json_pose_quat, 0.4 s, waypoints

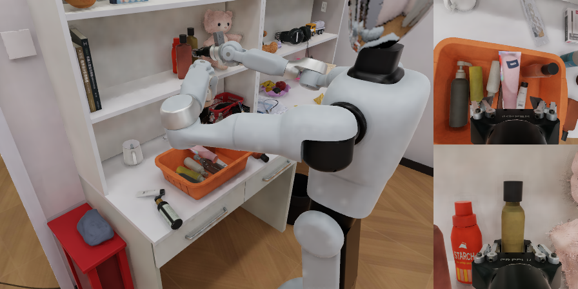R 914 -338 433, 97 -16 -18, -16 -99 0, 38. L 581 -47 193, 17 -20 -97, 3 -98 21, 75. Camera -159 778 835, 54 -66 -53, -78 -63 0
{"right": {"position": [0.914, -0.338, 0.433], "rotation": [0.053, 0.765, -0.060, 0.639], "gripper": 0.038}, "left": {"position": [0.581, -0.047, 0.193], "rotation": [0.102, 0.991, 0.022, 0.081], "gripper": 0.075}}

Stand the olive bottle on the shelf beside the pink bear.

{"right": {"position": [0.923, -0.339, 0.430], "rotation": [0.052, 0.764, -0.061, 0.641], "gripper": 0.013}, "left": {"position": [0.580, -0.049, 0.193], "rotation": [0.103, 0.991, 0.022, 0.081], "gripper": 0.074}}
